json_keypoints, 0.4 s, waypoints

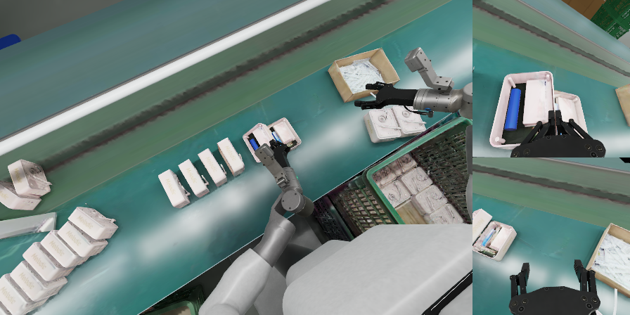R 355 -434 202, 73 31 -61, 37 -93 -3, 72. L 396 -133 88, 85 -32 -41, -4 -83 56, 2. Camera 218 123 815, 26 -15 -95, -51 -86 0
{"right": {"points": [267.4, -471.9, 275.0, 337.5, -391.5, 203.2, 372.0, -477.1, 200.3]}, "left": {"points": [294.0, -94.9, 137.2, 395.9, -142.6, 94.0, 396.9, -124.1, 81.7]}}

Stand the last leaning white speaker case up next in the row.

{"left": {"points": [294.9, -49.8, 136.3, 396.9, -106.3, 106.2, 397.2, -93.8, 90.5]}}
